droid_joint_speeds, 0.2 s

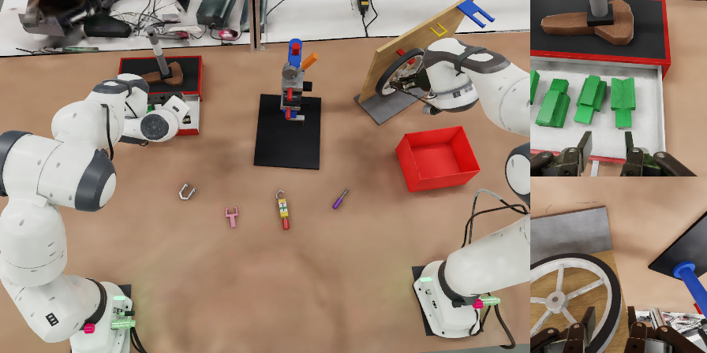R joints 11 3 -6 -134 72 157 99, 607 -440 220, 49 42 -76, -47 86 18, 39. L joints -52 28 34 -125 77 179 -104, 597 307 85, 58 4 -82, 7 -100 0, 38. Camera -164 24 1267, 41 -2 -91, -6 -100 -1

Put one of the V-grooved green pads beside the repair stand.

[0.00, 0.00, 0.00, 0.00, 0.00, 0.00, 0.00, 0.57, 0.02, 0.08, -0.08, 0.08, -0.12, -0.04, 0.05, 0.57]
